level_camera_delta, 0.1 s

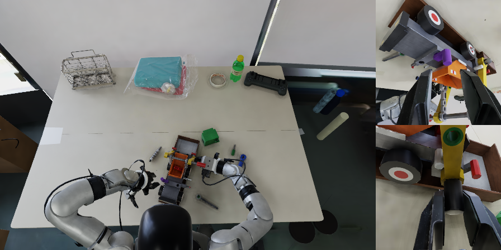R 51 956 350, -77 48 42, 27 -35 90, 18. L -113 874 243, 46 86 23, -47 2 88, 31. Camera 995, 1 88 48, 100 -1 0

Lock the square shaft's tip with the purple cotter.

R500500500500500500482 L508513507500500498501
